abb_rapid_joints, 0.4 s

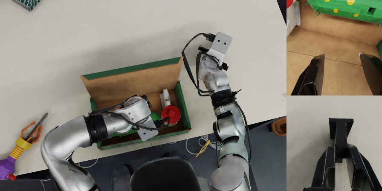R joints -53 -31 12 42 64 26 -50, 423 -306 41, 58 -54 -61, -67 -74 1, 12. L joints -107 41 -89 -17 7 12 -77, 279 14 119, 33 0 -95, -23 97 -8, 45. Camera 76 37 933, 27 -6 -96, -23 -97 0
T_ROB_R: MoveAbsJ [-52.7,-30.6,12.2,41.9,64.4,25.8,-50.0], vmax, fine, tool0;
T_ROB_R: g_MoveTo 11.6;
T_ROB_L: MoveAbsJ [-106.6,41.1,-88.9,-17.4,7.5,12.5,-76.9], vmax, fine, tool0;
T_ROB_L: g_MoveTo 45.1;

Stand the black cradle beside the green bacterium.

T_ROB_R: MoveAbsJ [-52.5,-32.6,11.4,36.8,66.2,29.5,-52.8], vmax, fine, tool0;
T_ROB_R: g_MoveTo 0.0;
T_ROB_L: MoveAbsJ [-102.3,77.5,-90.0,-34.4,-1.7,10.2,-70.3], vmax, fine, tool0;
T_ROB_L: g_MoveTo 46.4;
